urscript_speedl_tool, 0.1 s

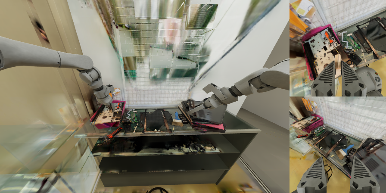R 345 341 500, -40 77 50, 79 1 61, 119. L -284 378 576, 2 92 39, 92 13 -36, 24. Base. Camera 572, -1 41 91, 100 2 0

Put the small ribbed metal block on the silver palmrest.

speedl(in_tool([0.000, 0.000, 0.000, 0.00, 0.00, 0.00]), a=5) # right
rq_move(2) # right
speedl(in_tool([-0.023, 0.004, 0.055, 0.00, 0.00, 0.00]), a=5) # left
rq_move(255) # left
set_base([0.000, 0.000, 0.00])
